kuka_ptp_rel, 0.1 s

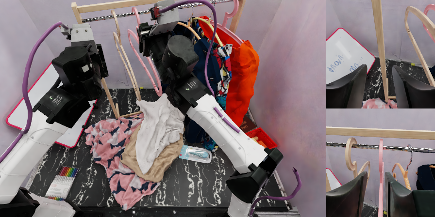R joints 41 105 120 9 15 -5, 442 20 552, 83 39 39, 42 -91 0, 29. L joints -33 87 104 -18 -50 3, 408 202 464, 95 30 -2, 30 -95 -7, 41. Camera -55 -43 788, 63 2 -78, 1 -100 -1

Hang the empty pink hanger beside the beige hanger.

R: PTP_REL {A1 -0.04, A2 0.09, A3 0.08, A4 0.04, A5 -0.12, A6 0.03}
R: GRIP(29.1)
L: PTP_REL {A1 0.03, A2 0.14, A3 0.43, A4 -0.61, A5 -0.03, A6 -0.23}
L: GRIP(40.9)
